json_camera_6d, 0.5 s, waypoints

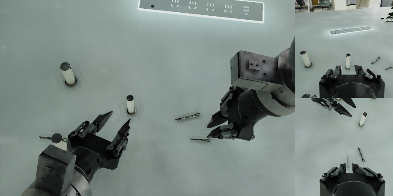R 117 61 692, -35 37 86, 7 -90 42, 17. L -53 38 693, 35 -47 81, 91 37 -18, 36. Camera 706, 0 -42 -91
{"right": {"position": [0.117, 0.061, 0.692], "rotation": [-0.935, -0.208, -0.288, 0.072, -0.905, 0.420], "gripper": 0.017}, "left": {"position": [-0.053, 0.038, 0.693], "rotation": [0.214, -0.803, -0.556, 0.914, 0.365, -0.177], "gripper": 0.036}}

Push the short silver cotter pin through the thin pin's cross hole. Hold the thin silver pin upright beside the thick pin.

{"right": {"position": [0.120, 0.074, 0.718], "rotation": [-0.935, -0.208, -0.287, 0.072, -0.904, 0.421], "gripper": 0.018}, "left": {"position": [-0.045, 0.029, 0.713], "rotation": [0.216, -0.804, -0.554, 0.913, 0.368, -0.177], "gripper": 0.036}}
